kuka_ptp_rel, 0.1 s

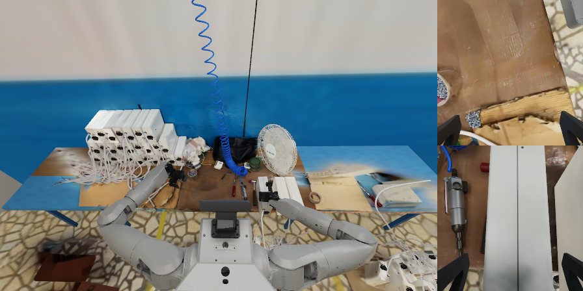R joints -45 -72 78 116 -99 -15 -45, 524 -314 202, 63 0 -78, -1 -100 -1, 88. L joints 61 63 -75 -87 2 0 71, 607 340 248, 2 -28 -96, -94 32 -12, 89. Camera -122 2 1424, 69 3 -72, 1 -100 -3

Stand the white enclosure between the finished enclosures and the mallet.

R: PTP_REL {A1 -0.64, A2 -1.27, A3 -0.60, A4 1.93, A5 -1.36, A6 -0.70, A7 -1.03}
R: GRIP(90.0)
L: GRIP(89.7)
